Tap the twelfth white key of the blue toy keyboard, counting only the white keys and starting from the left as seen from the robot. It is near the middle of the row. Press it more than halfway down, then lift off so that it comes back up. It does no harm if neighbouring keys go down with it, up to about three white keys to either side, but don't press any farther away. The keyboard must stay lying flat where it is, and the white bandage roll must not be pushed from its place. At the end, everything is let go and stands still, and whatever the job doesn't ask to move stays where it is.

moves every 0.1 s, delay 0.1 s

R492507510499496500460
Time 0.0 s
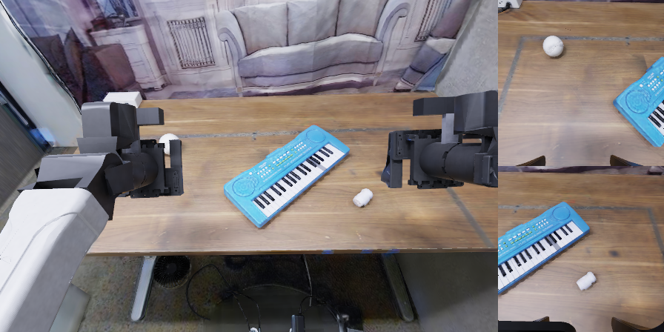C546 R578601338497565576600501503074 L454602335497568573600500504074

R484515521497493499460
R478521529496490498460
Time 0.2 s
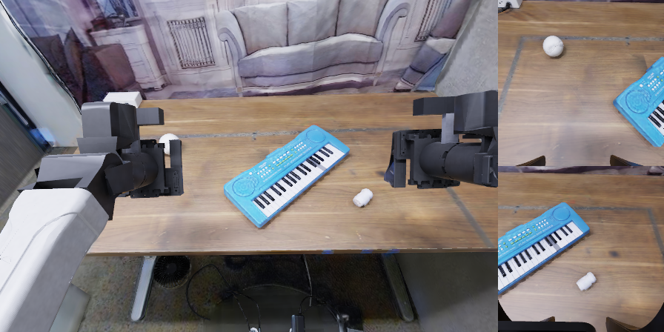C546 R577601339497565576600501503050 L454602335497568573600500504074

R474527534494488498461
R473527533495487498483
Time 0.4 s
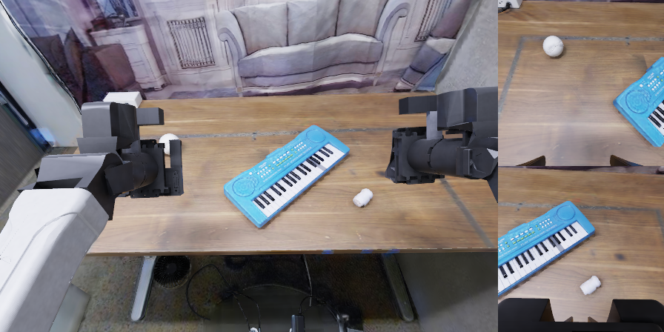C546 R574605343494567574600501508009 L454602335497568573600500504074

R475523533496487498500
R475522533497486498500
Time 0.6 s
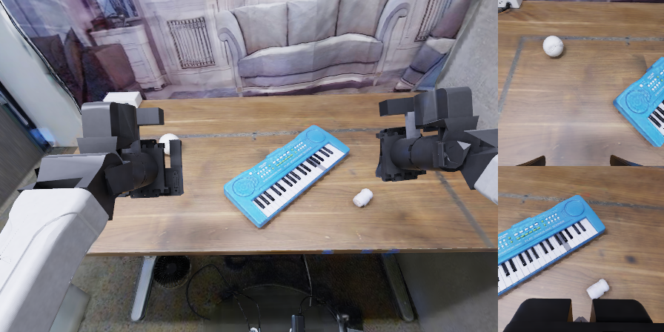C546 R570610348490570571599500514000 L454602335497568573600500504074

R474523533497486498500
R474525531496486498500
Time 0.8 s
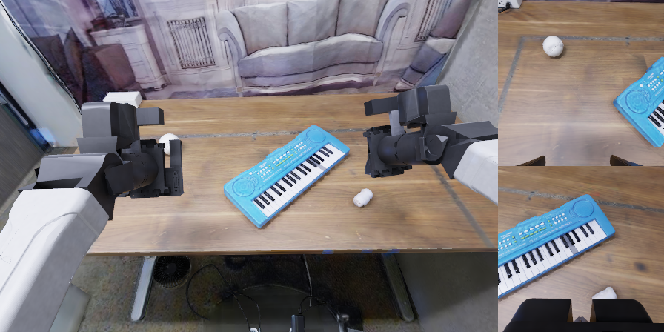C546 R566613353486571569598500520000 L454602335497568573600500504074

R474528530496486498500
R474530529495485498500
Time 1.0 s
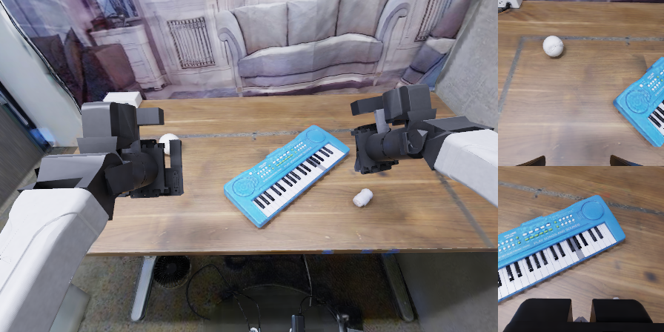C546 R563616358483573566597500526000 L454602335497568573600500504074

R475530529495486498500
R475532528495486498500
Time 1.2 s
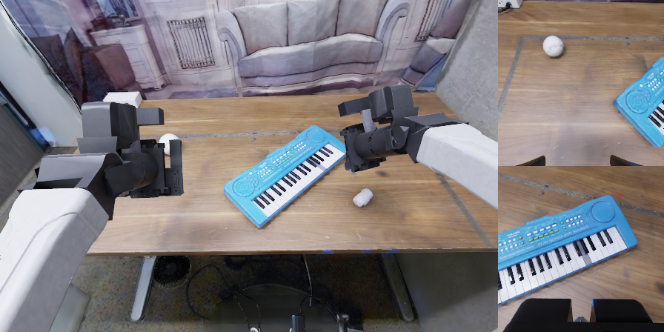C546 R559620363479574563595500532000 L454602335497568573600500504074

R475534526495486498500
R477534523495486498500
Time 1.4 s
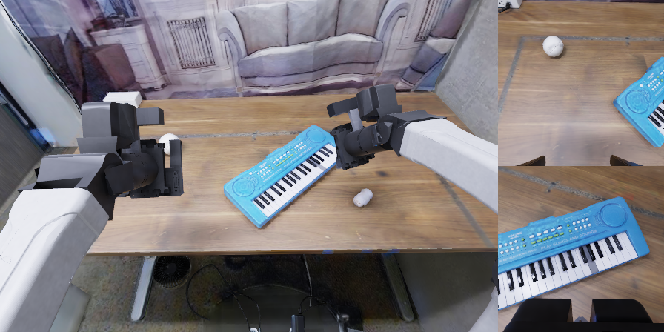C546 R555624368476576561593500537000 L454602335497568573600500504074

R482527516496489499500
R486524512496490499500
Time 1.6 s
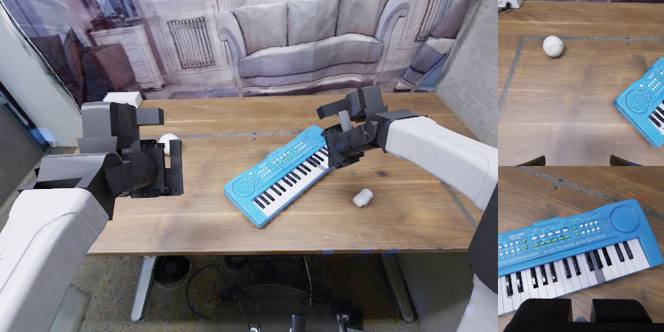C546 R552628371473577558590500543000 L454602335497568573600500504074

R488522509496491499500
R488522509496492498500
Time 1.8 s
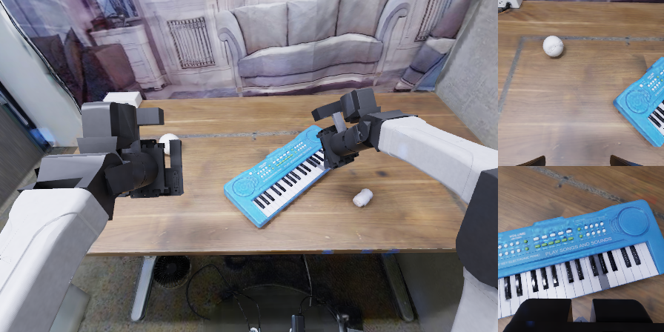C546 R551630374471577556589500546000 L454602335497568573600500504074

R489525505495492498500
R490525501494493498500
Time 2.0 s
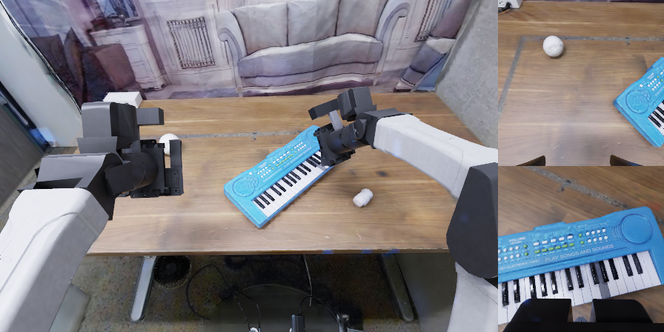C546 R549631376469577556587499548000 L454602335497568573600500504074

R492523499494494498500
R493522499494495499500
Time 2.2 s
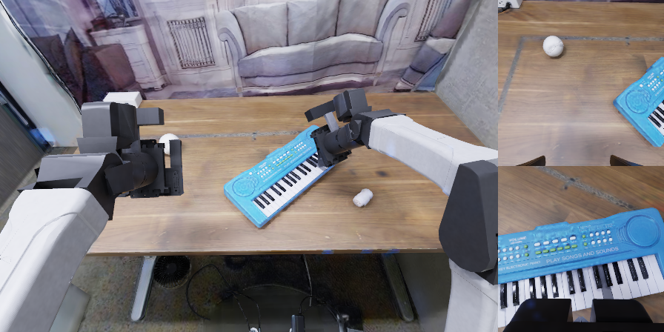C546 R548633378468578555586499551000 L454602335497568573600500504074

R493521498494495499500
R493522498494495499500
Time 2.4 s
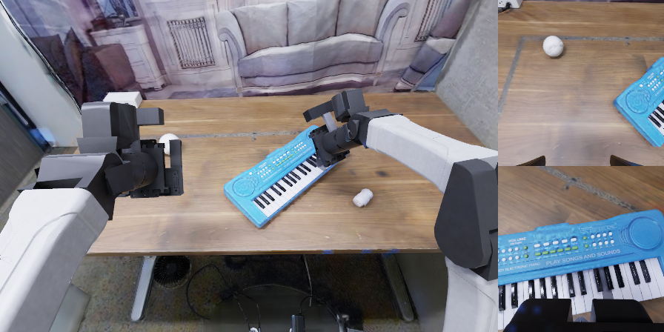C546 R547634379468578554585499552000 L454602335497568573600500504074

R494522497494495498500
R495520495494496498500
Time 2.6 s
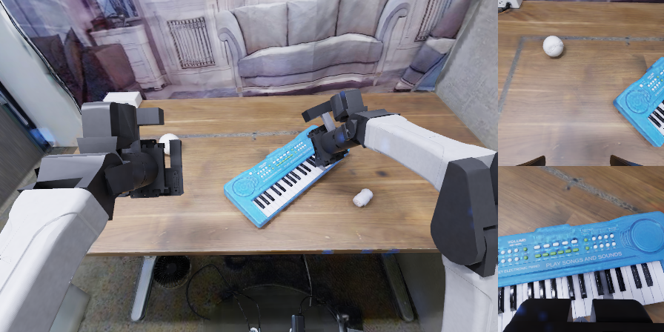C546 R547635380467578554585500553000 L454602335497568573600500504074

R496518493494497498500
R496517492494497499500
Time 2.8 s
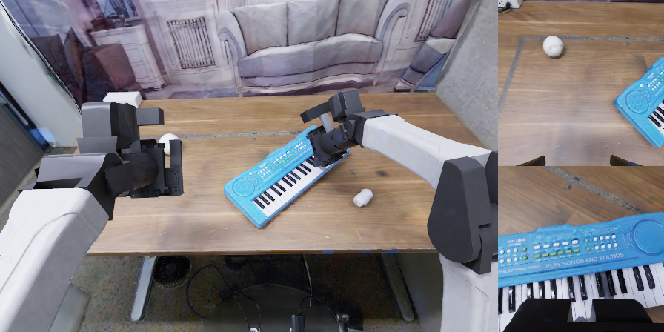C546 R546636380467578553584499554000 L454602335497568573600500504074

R497516493494498499500
R497516493494498499500
R498516493495498499500
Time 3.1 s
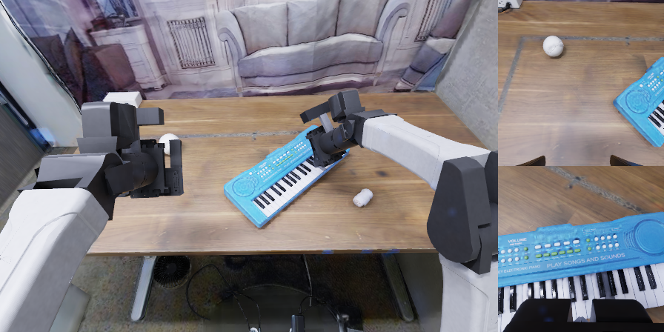C546 R546636380466578553584500554000 L454602335497568573600500504074

R498517492494498499500
R498517492494498499500
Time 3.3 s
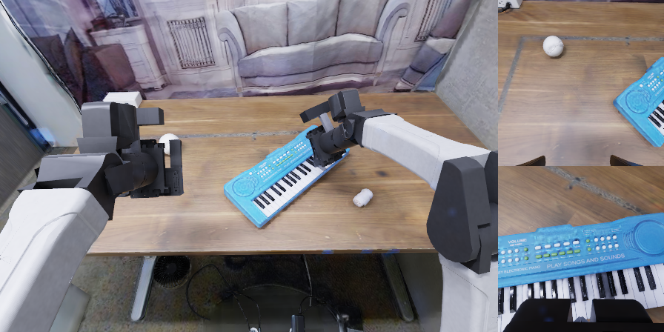C546 R546636380466578553584500554000 L454602335497568573600500504074

R498517492494498498500
R498517492494498498500
R498517492494498498500
R498517493495498498500
R498516493495498499500
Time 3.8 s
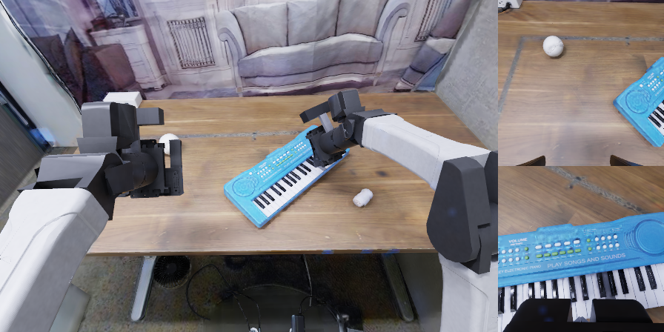C546 R546636380466578552584500554000 L454602335497568573600500504074

R499515494495498499500
R499513494496499499500
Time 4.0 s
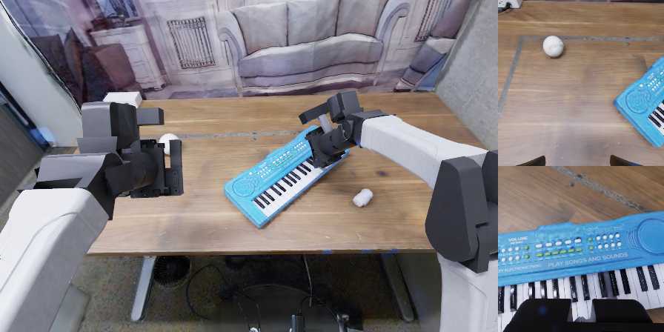C546 R546637379466579552584500555000 L454602335497568573600500504074

R500513494496499499500
R500512495496499499500
R499512494496499499500
R499512495496499499500
R499512495496499499500
R499512495496499499500
R500512495496499499500
R500511495496499499500
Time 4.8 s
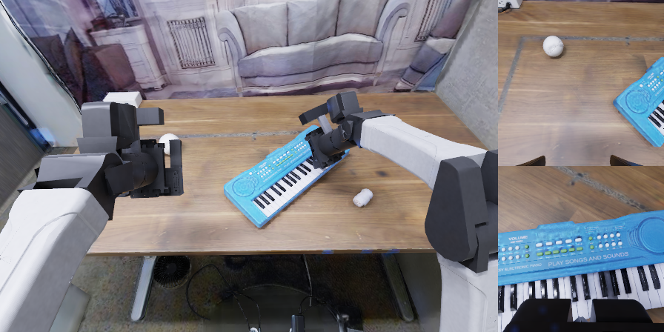C546 R546637379466579551584500555000 L454602335497568573600500504074

R499510495497499499500
R499507496
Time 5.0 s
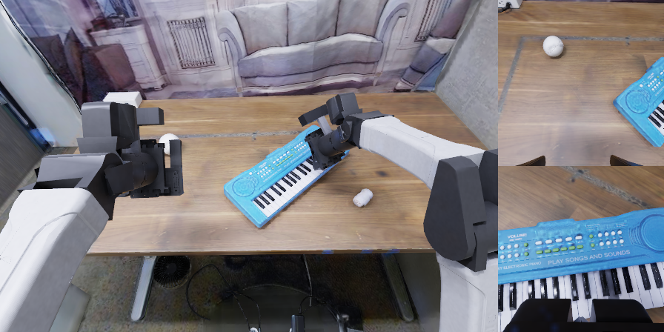C546 R546638379467580550584501555000 L454602335497568573600500504074

R499506497
R499506497
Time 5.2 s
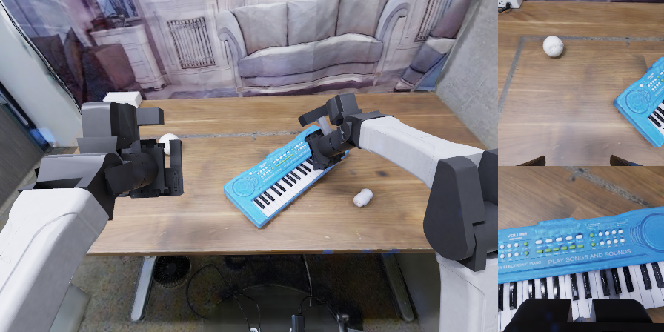C546 R546638379467580550583501555000 L454602335497568573600500504074

R497508497
R495510498
R494511498
R494513499
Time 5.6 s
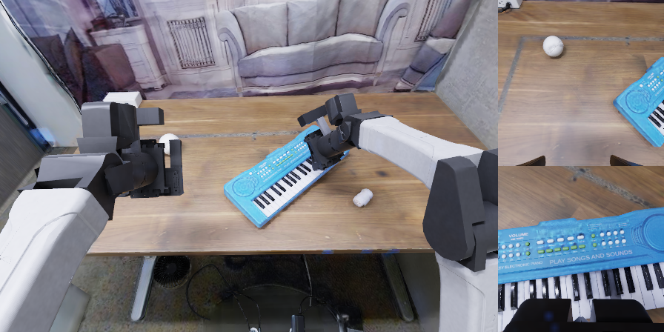C546 R545639378466580550583501556000 L454602335497568573600500504074

R494514500
R495514501
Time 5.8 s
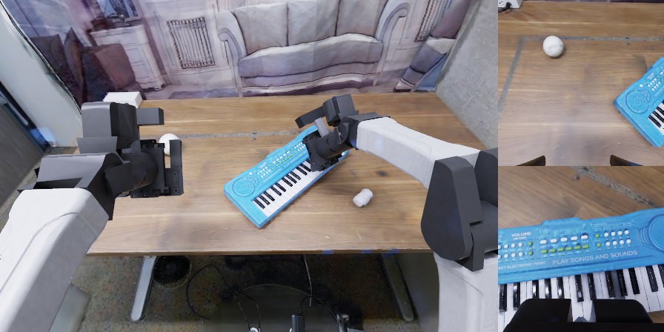C546 R544640378466580549583501556000 L454602335497568573600500504074

R496514502
R496514502
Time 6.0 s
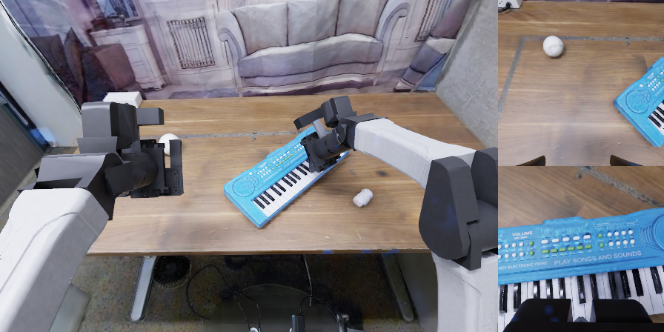C546 R543641378466581548582501557000 L454602335497568573600500504074

R497515502
R498516501
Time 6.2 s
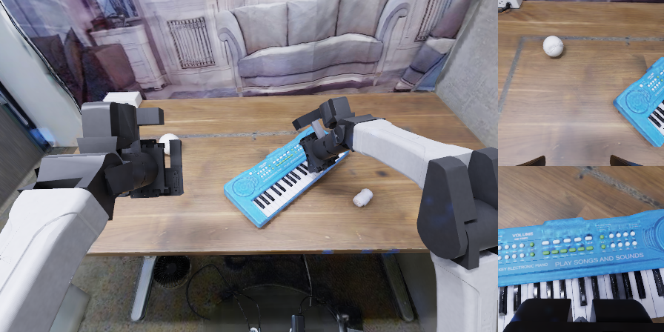C546 R542641379465580549582501557000 L454602335497568573600500504074

R499518500
R500519499
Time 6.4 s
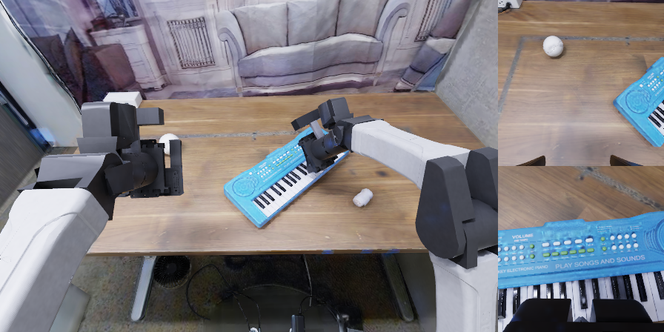C546 R542642379465580549582500557000 L454602335497568573600500504074

R501521497498502500500
R501523496497502500500
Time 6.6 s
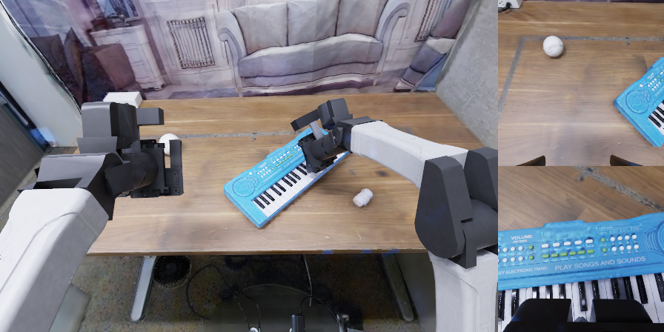C546 R542642380465580550582500557000 L454602335497568573600500504074

R501522496497502499500
R501521496498502500500
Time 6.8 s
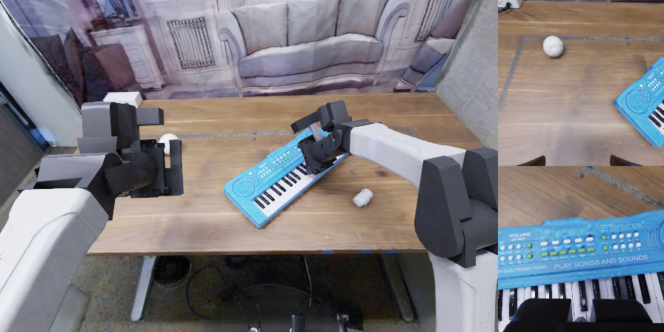C546 R542644379465580549582500557000 L454602335497568573600500504074

R501521496
R502521495498502500500
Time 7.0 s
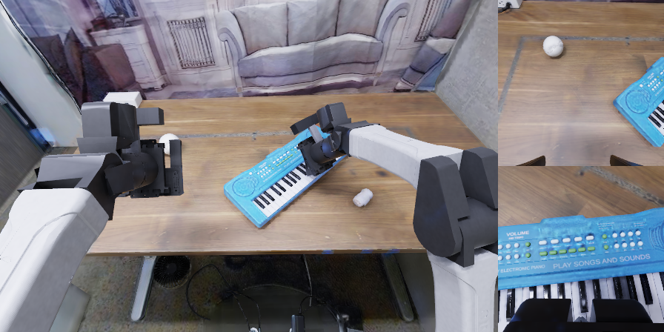C546 R542646379465580549582500557000 L454602335497568573600500504074

R502518496
R502518497
